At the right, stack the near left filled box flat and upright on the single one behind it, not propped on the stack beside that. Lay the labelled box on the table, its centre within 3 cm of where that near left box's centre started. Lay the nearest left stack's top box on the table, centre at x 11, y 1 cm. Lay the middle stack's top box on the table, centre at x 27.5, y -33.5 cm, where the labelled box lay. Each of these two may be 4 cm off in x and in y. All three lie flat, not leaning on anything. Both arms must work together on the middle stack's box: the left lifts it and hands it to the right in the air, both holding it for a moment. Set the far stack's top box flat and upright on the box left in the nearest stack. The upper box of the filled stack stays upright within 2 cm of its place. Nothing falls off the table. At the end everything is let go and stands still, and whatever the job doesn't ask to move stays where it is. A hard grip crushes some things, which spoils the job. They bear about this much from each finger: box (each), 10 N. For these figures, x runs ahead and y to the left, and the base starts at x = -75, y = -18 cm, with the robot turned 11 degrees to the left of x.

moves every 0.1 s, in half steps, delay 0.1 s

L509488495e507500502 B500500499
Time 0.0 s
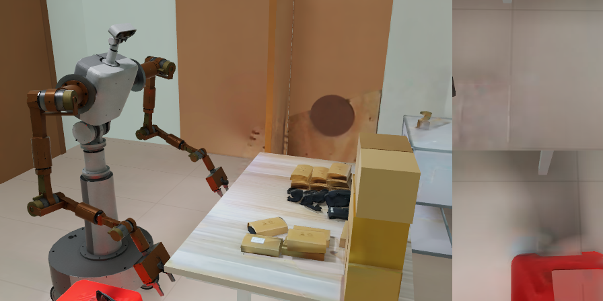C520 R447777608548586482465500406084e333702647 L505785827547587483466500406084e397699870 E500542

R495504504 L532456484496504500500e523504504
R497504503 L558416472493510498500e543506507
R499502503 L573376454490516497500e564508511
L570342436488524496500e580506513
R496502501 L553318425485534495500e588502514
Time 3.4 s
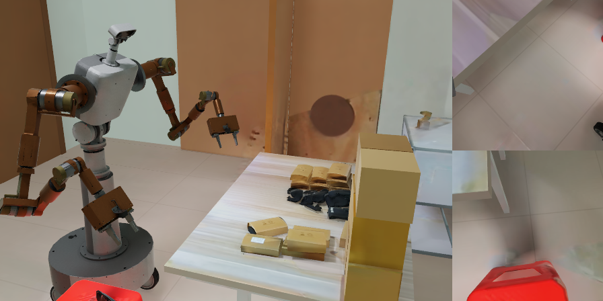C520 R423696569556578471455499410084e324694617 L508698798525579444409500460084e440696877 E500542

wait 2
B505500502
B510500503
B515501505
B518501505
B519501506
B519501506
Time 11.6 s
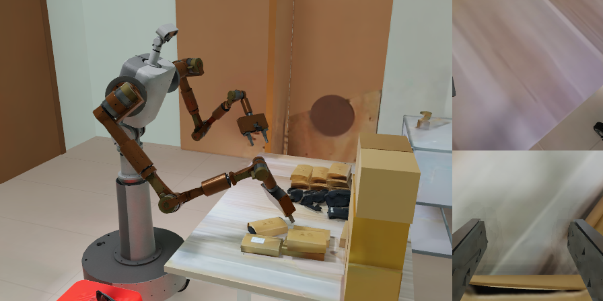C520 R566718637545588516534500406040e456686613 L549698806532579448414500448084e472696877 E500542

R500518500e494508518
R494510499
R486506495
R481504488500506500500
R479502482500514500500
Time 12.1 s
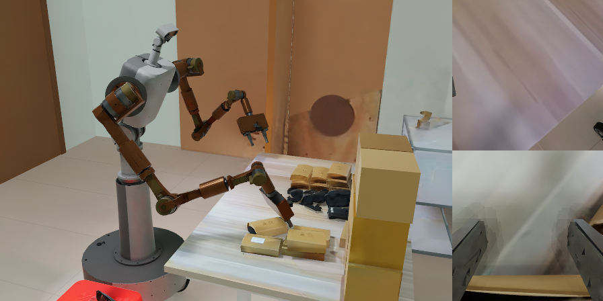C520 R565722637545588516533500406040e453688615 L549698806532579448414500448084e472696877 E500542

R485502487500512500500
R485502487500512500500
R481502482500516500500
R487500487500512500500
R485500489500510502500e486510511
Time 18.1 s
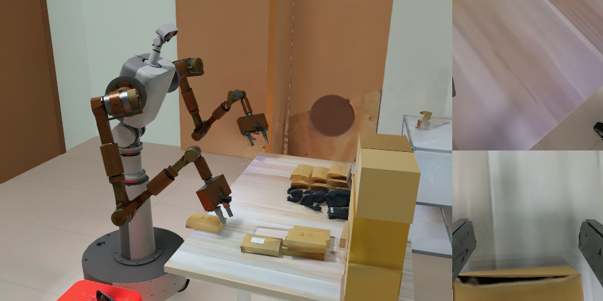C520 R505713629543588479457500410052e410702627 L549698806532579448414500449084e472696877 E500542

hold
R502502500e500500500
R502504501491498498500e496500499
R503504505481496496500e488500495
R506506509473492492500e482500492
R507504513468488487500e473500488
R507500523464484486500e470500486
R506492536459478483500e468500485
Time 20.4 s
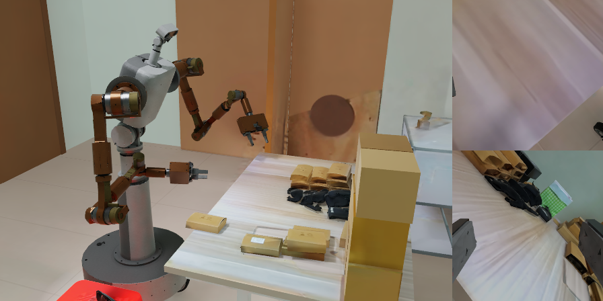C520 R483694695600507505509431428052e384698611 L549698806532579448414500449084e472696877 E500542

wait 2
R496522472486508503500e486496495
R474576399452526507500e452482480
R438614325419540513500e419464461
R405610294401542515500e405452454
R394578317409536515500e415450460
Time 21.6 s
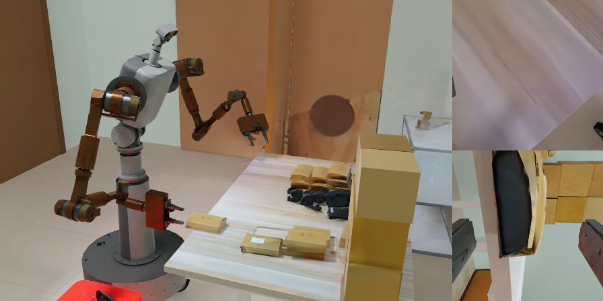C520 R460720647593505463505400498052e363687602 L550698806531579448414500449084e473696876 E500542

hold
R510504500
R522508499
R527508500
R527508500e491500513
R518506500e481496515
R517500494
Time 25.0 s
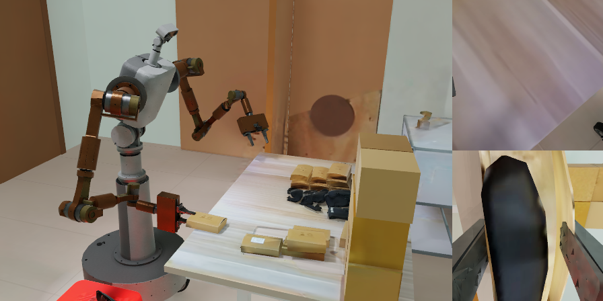C520 R472721645593505463505400498033e365689603 L549698806532579448414500449084e473696876 E500542

R500498500
R500496500
R500484500
R500474500
R500478498
R500480498
R500474500
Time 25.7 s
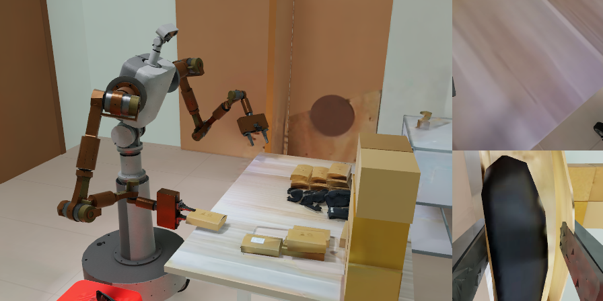C520 R472716645593505463505400498033e364688602 L549698806532579448414500449084e473696876 E500542

R500472500
R500472500
R500472500
R500476500
R500476500e483494506
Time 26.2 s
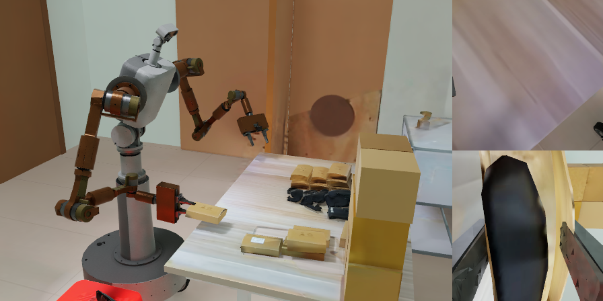C520 R472709645593505463505400498033e363687602 L549698806532579448414500449084e473696876 E500542

R500474500e479492507
R498472500
R498472500
R500472500
R500476500
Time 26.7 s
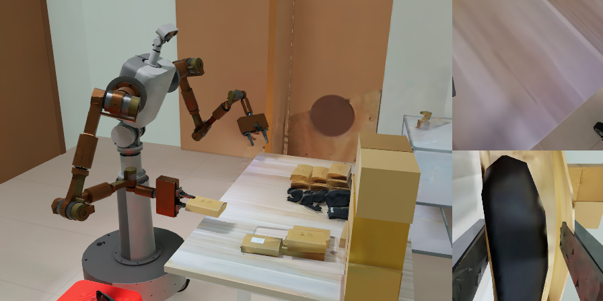C520 R472702645593505463505400498033e360685602 L549698806532579448414500449084e473696876 E500542

R500488500
Re489496507
Re489496507
hold
hold
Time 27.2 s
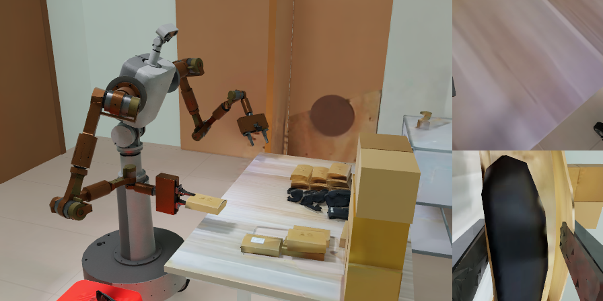C520 R472700645593505463505400498033e358685603 L549698806532579448414500449084e473696876 E500542

hold
B505502498
B510503495
B515504492
B518504491
B519504490
B519504490
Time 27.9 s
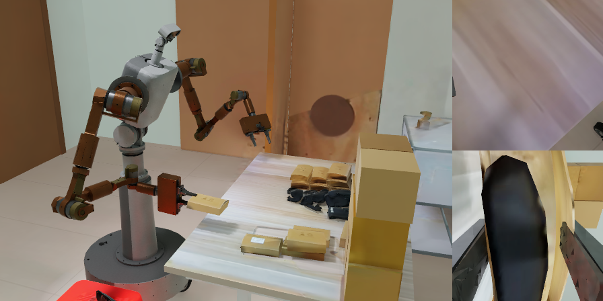C520 R475700644592505462505400498033e360685603 L554698804531579447413500450084e478696875 E500542

B518504490
B518504490
B518504490
B518505490
B519505490
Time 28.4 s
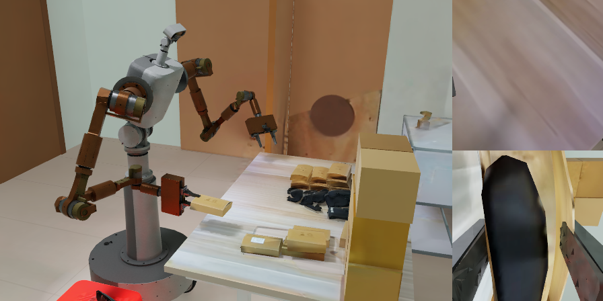C520 R478700641591505460505400498033e363685603 L561698799530579447412500452084e487696873 E500542

B519505490
B519504490
B518504490
B518504490
B518504490
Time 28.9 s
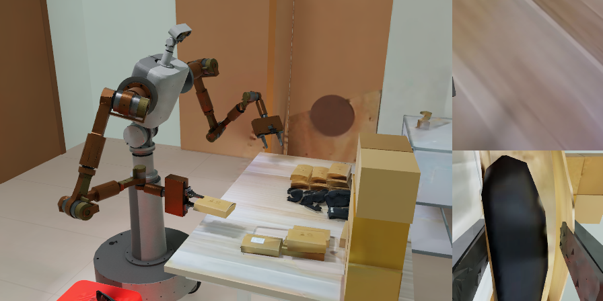C520 R481700639590505458505400498033e365685604 L569698795528579446411500454084e496696870 E500542

B518505490
B519505490
B519505490
B519504490
B519504490
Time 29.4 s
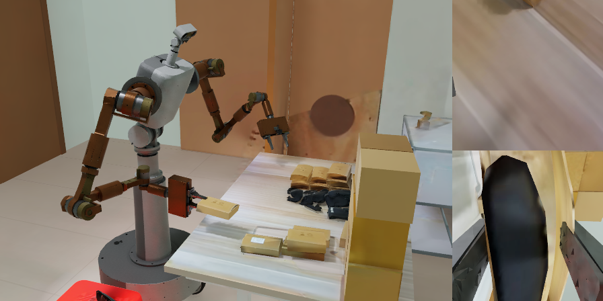C520 R485700637589505455505400498032e368685604 L576698790527579445410500456084e505696867 E500542

B518504490
B518504490
B518505490
B518505490
B518505490
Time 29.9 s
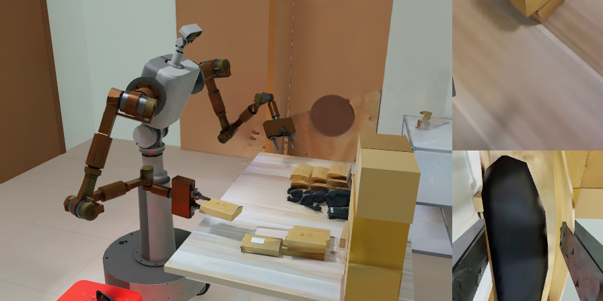C520 R488700634588505453505400498032e370685604 L583698786526579445409500458084e514696864 E500542

B518504490
B519504490
B519504490
B519505490
B519505490
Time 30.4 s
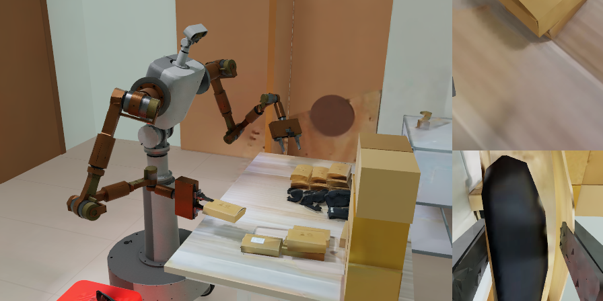C520 R491700632587505451505400498032e373685605 L589698781524579444408500461084e522696861 E500542

B518505490
B518504490
B518504489
B518504489
B518504490
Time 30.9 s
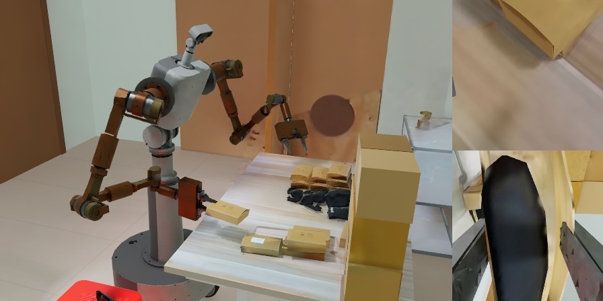C520 R494700629586505449505400498032e375685605 L596698775523579443407500463084e531696857 E500542

B518505490
B518505490
B514504493
B509503495
hold
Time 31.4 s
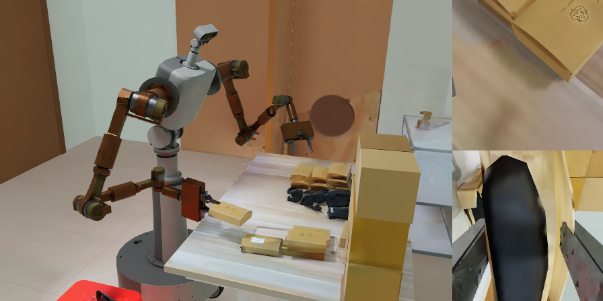C520 R497700626585505447505400498032e377685605 L602698771522579443406500465084e538696854 E500542

hold
hold
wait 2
R522506499497498503500e513508499
R578516498493492510500e545526502
R642518501490484513500e581544506
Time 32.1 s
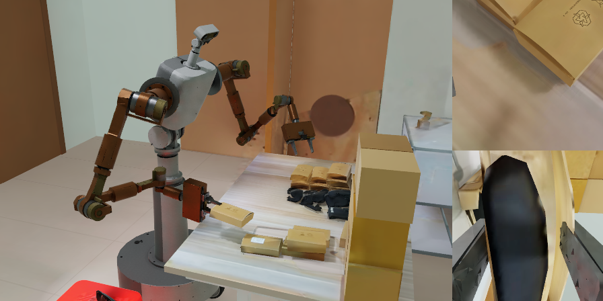C520 R503702626586508449509400500032e383687606 L602698770521579443406500465084e539696854 E500542

R681502503490478511500e608552507
R686476505494476505500e616548505
R661454507495478498500e604536506
R600462503498488496500e568520505
R540480502e529508502
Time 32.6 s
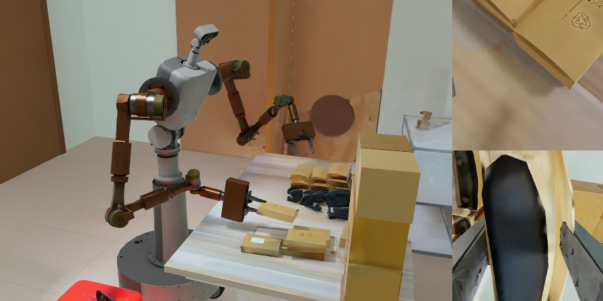C520 R545696627593508465512401509032e403697607 L602698770521579443406500465084e540696853 E500542

R507496501
hold
hold
hold
R506502499500498500500e508498488
R525510498503494503500e529498467
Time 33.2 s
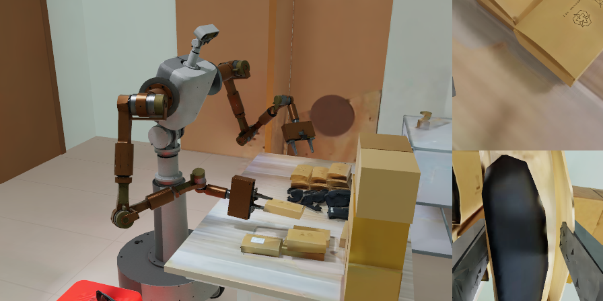C520 R546697628594508466512401509032e410697604 L602698770522579443406500465084e539696854 E500542

R545518493509490505500e553494446
R562518488512490508500e574488430
R569514478512490508500e587480420
R567512473513490510500e582472420
R562506466510492509500e573468428
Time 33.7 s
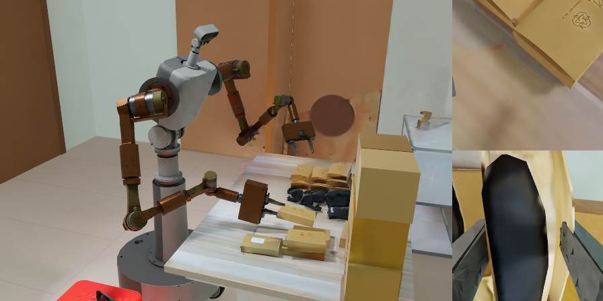C520 R561702624595519476519402499032e424694590 L602698770521579443406500465084e540696853 E500542

R548502470508496508500e559470445
R529500481504498505500e536482469
R511498491e512492488
R503500497
hold
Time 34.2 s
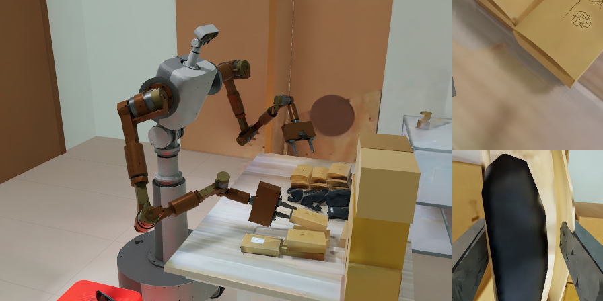C520 R568702619595523479523403496032e434689581 L602698770521579443406500465084e540696854 E500542

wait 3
R500510500
R498522501503498497500
R498520501
R498516501
R500512500
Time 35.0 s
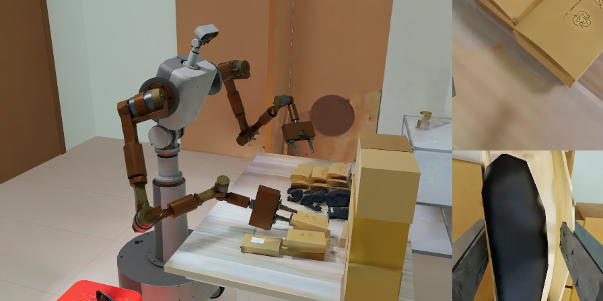C520 R568706619595522480522402496032e432689581 L602698770521579443406500465084e540696854 E500542

R500510500
R500508500
R500504500500498500540
R500500500499498498540
R500500500500500500531
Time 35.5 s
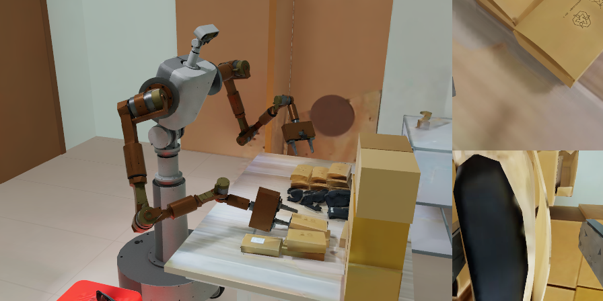C520 R569706619596521481520402496072e432690581 L602698770521579443406500465084e540696854 E500542

R500502500500500500511
hold
hold
hold
hold
R500514500503500516500
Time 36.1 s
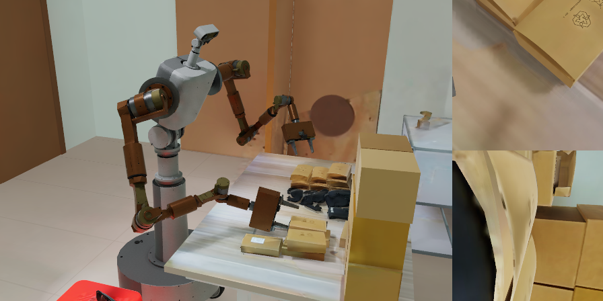C520 R569706619596521481520402496083e432689581 L602698770521579443406500465084e540696854 E500542

R498526501507500532500
R488514503506500519500
R480500504
R476500504
R477500503
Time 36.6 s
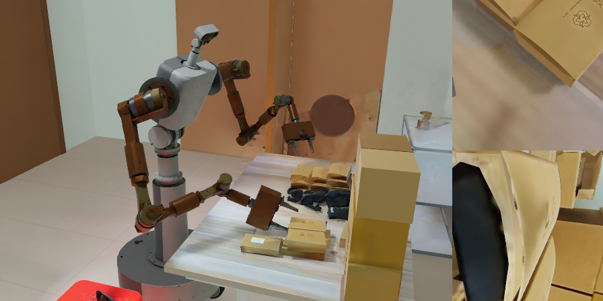C520 R565709621592534482533406493083e434688579 L602698770521579443406500465084e539696854 E500542

R482500504e478506510
R488500503e482508513
R486492502
R484482503
R486484504
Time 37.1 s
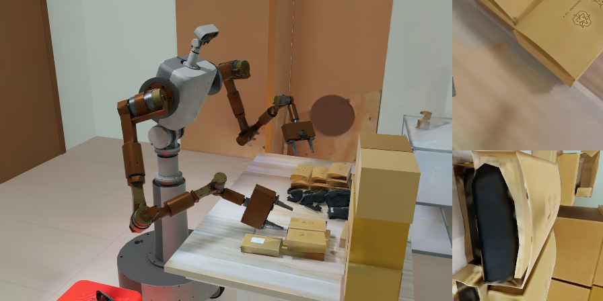C520 R561707621592534482533406493083e430688579 L602698770521579443406500465084e539696854 E500542

R490482502
R492476501
R494472501
R497482499
R500496500e496506511
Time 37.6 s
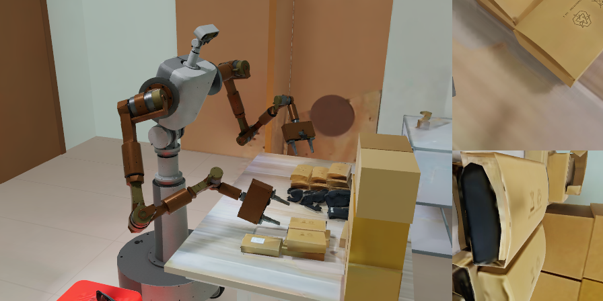C520 R558703622592534482534406493083e429687578 L602698770521579443406500465084e539696854 E500542

Re494508511
hold
hold
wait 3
R502500490499504503500e503502503
R504500465500510509500e510504507
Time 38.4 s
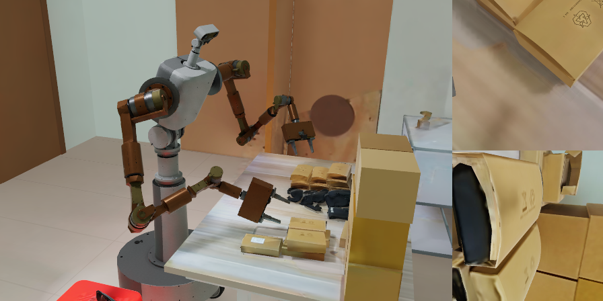C520 R559702621592535481534406493083e430688579 L602698770521579443406500465084e539696854 E500542

R504498439501516517500e516504506
R497500425502520525500e524504509
R488502424506520534500e530504513
R479500433511516539500e534504513
R467500451513508540500e533504511
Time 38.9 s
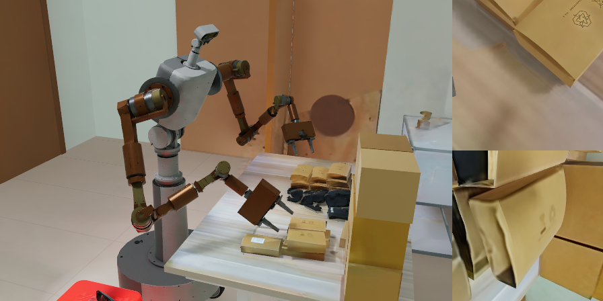C520 R556703602574559469557419482084e435689581 L602698770521579443406500465084e539696854 E500542

R460496469515498539500e531502510
R460488485517492534500e531500510
R462484497517490528500e528500509
R469484505513490520500e522500506
R482490504507492512500e514500502
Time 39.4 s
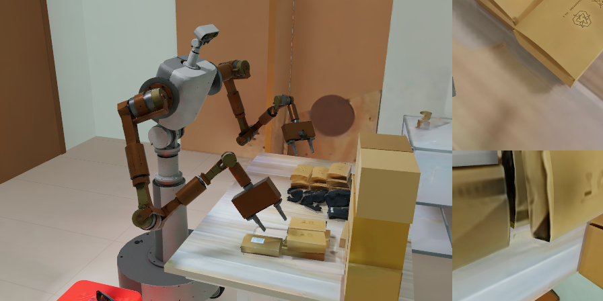C520 R545701599554582483579443478084e441689584 L602698770521579443406500465084e539696854 E500542

R494496501e504500500
hold
hold
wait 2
R497510488501502506500e509500500
R486532458501504526500e529496500
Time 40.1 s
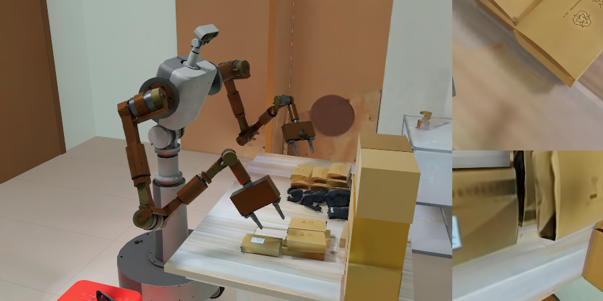C520 R544701598551584484581446478084e445689584 L602698770521579443406500465084e540696854 E500542

R467550431506504548500e550490500
R452550432513504560500e563484498
R445536450520500559500e563482498
R448520473524496549500e552484499
R468504488517498529500e532488499
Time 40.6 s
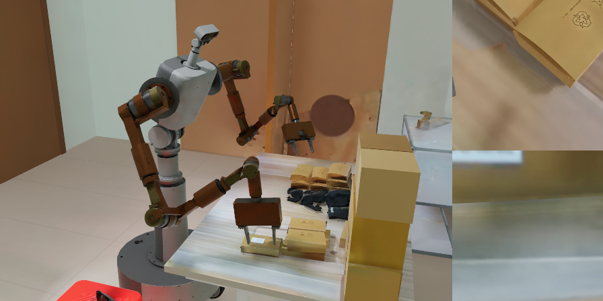C520 R532713583505600497596495474084e456686584 L602698770521579443406500465084e540696854 E500542

R488500497507500510500e513496499
hold
hold
hold
hold
R503512501500498500487
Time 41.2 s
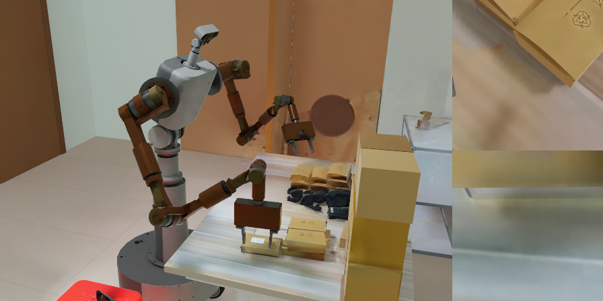C520 R530712583500600500597500474084e459685584 L602698770521579443406500465084e540696854 E500542

R503524503500498500487
R501528502501500502495
R501528502
R501518502
R498518501
